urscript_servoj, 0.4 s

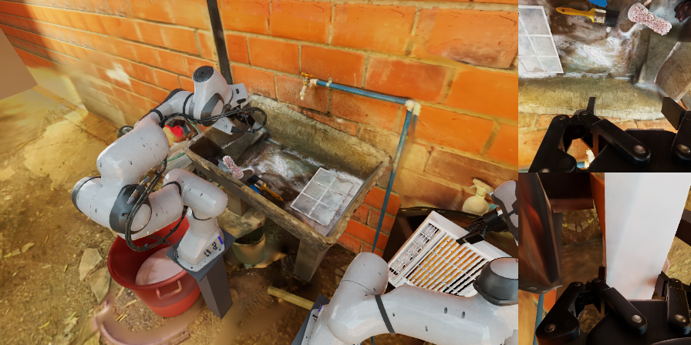R joints 90 -54 -104 -99 -35 96 -86, 503 -554 184, -18 34 -92, -96 13 23, 65. L joints 3 -64 7 -161 3 127 5, 349 357 410, 50 -1 -86, 0 100 -2, 88. Camera -379 -241 1144, 55 39 -74, 58 -82 0
servoj([1.5794, -0.9420, -1.8220, -1.7364, -0.6096, 1.6785, -1.4944]) # right
rq_move(67) # right
servoj([0.0512, -1.1166, 0.1305, -2.8023, 0.0451, 2.2121, 0.0892]) # left
rq_move(2) # left

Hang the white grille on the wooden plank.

servoj([1.5815, -0.9466, -1.8212, -1.7340, -0.6163, 1.6721, -1.4899]) # right
rq_move(1) # right
rq_move(0) # left
